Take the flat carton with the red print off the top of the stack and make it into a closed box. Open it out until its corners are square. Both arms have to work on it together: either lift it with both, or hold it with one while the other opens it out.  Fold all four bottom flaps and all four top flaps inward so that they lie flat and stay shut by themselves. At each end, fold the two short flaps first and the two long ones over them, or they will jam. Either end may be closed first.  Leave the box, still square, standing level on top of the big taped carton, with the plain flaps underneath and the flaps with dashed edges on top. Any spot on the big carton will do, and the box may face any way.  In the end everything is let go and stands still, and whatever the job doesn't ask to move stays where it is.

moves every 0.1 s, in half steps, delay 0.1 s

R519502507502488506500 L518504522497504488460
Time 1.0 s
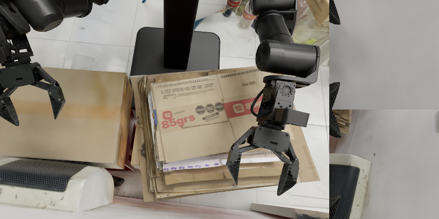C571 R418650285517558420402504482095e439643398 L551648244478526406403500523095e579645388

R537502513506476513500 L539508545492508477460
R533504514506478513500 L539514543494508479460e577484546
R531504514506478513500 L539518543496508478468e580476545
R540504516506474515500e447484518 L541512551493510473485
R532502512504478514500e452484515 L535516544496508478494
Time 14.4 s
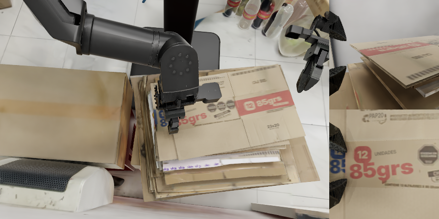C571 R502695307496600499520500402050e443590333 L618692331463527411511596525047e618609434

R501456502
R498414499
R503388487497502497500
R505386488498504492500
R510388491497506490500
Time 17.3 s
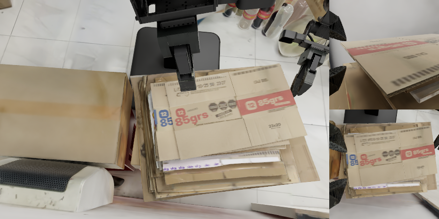C571 R511608306520598498504497400050e432541338 L612694327463527411511596525047e616612434

L456502466
L471484479494502500500
L489466490487502499500
L500466500485500500500
L501466502485500500500
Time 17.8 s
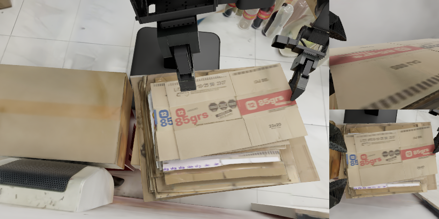C571 R511608306520598498504497400050e432541338 L605691322462522410511598519047e614614434

L499466502485502498500
L498464501485502498500
L498466501485500498500
L498464501485500498500
L501480502494500500500
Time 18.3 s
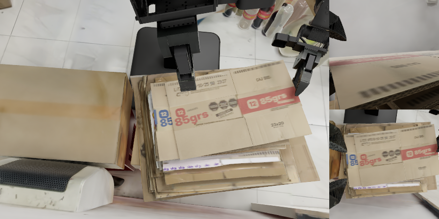C571 R511608306520598498504497400050e432541338 L604682322462509408513599505047e613614436

L502494501
hold
hold
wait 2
L500500500500500500460
L500500500500500500460
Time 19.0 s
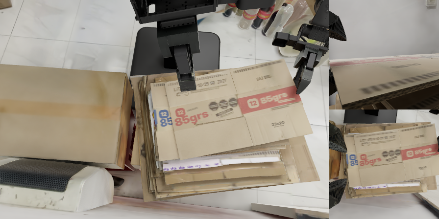C571 R511608306520598498504497400050e432541338 L605680322462508408513599503043e613614437

L500500500500500500462
L500500500500500500480
L500500500500500500495
hold
hold
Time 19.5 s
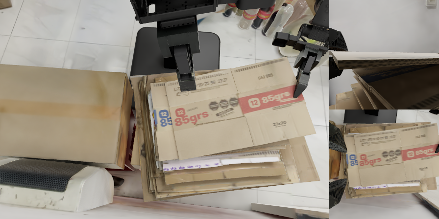C571 R511608306520598498504497400050e432541338 L605680322462508408513599503006e613613437

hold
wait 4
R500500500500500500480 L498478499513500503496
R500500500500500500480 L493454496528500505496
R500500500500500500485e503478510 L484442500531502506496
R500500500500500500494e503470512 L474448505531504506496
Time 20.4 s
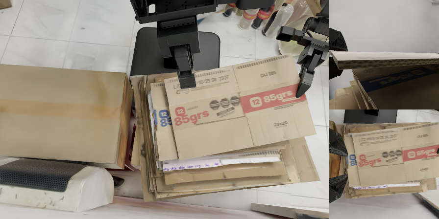C571 R511608306520598498504497400034e432541338 L604675321462520409510598517006e615607440

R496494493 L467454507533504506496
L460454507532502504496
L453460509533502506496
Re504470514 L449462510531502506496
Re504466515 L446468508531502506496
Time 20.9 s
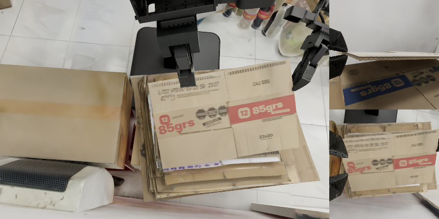C571 R511608306520598498504497400031e432538340 L594665322459544420504588547003e618593446

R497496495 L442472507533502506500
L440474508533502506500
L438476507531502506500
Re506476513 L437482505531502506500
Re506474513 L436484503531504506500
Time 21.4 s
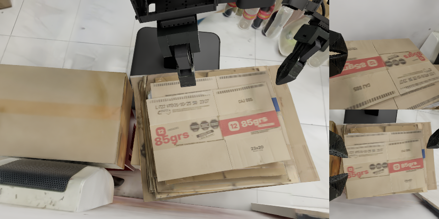C571 R511608306520598498504497400031e433535341 L580659325456564437499569572000e621588444

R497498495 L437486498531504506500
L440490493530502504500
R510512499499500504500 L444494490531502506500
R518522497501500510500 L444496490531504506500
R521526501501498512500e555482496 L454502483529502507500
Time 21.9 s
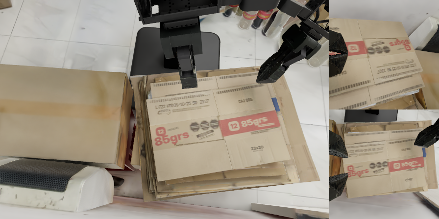C571 R512609305518598497504496400031e435532342 L565659325451578461496543590000e630591429

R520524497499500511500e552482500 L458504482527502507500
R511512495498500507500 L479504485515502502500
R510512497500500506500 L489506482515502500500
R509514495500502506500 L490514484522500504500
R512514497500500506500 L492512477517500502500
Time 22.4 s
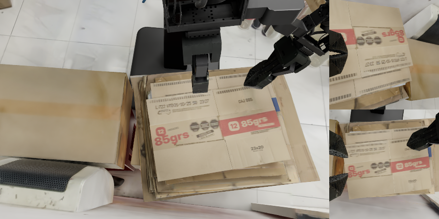C571 R516614305511599497504496400031e445530341 L557660323447582479496522597000e638592407

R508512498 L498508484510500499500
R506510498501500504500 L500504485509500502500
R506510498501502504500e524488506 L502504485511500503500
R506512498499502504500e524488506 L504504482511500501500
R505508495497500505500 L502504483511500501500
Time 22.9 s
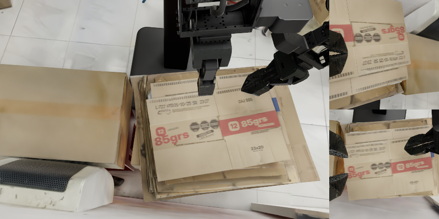C571 R518616305507600497504497400031e451530341 L556662320444583490496510599000e640589394

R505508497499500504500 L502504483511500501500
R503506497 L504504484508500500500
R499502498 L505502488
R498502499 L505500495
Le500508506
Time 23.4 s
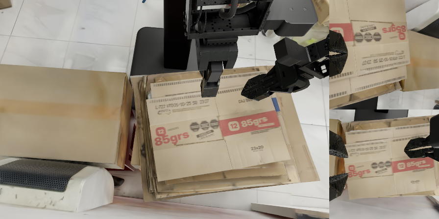C571 R520618304505600497505496400031e454530341 L556663318444583496496503600000e641583386

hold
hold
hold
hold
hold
